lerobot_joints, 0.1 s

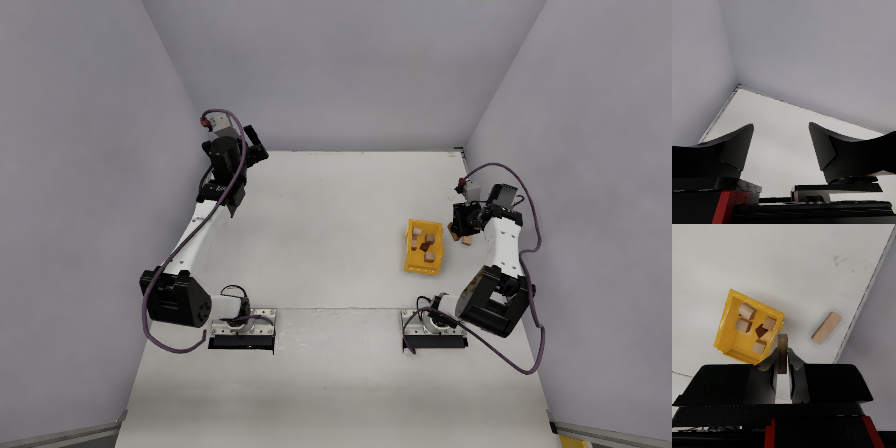R joints -27 73 55 -43 -23 -32, 274 -388 144, 55 18 -81, 28 -96 -2, 15. L joints -9 76 69 -3 -18 -14, 439 287 341, 96 19 -19, 23 -94 24, 92. Camera -170 12 967, 49 0 -87, 0 -100 0
{"right_j1.pos": -26.9, "right_j2.pos": 73.3, "right_j3.pos": 54.7, "right_j4.pos": -43.0, "right_j5.pos": -23.2, "right_j6.pos": -31.9, "right_grip.pos": 16, "left_j1.pos": -8.8, "left_j2.pos": 75.9, "left_j3.pos": 69.2, "left_j4.pos": -3.5, "left_j5.pos": -18.4, "left_j6.pos": -13.9, "left_grip.pos": 100}

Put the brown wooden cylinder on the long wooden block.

{"right_j1.pos": -30.8, "right_j2.pos": 78.3, "right_j3.pos": 57.2, "right_j4.pos": -36.0, "right_j5.pos": -20.0, "right_j6.pos": -25.1, "right_grip.pos": 0, "left_j1.pos": -8.8, "left_j2.pos": 75.9, "left_j3.pos": 69.2, "left_j4.pos": -3.5, "left_j5.pos": -18.4, "left_j6.pos": -13.9, "left_grip.pos": 100}
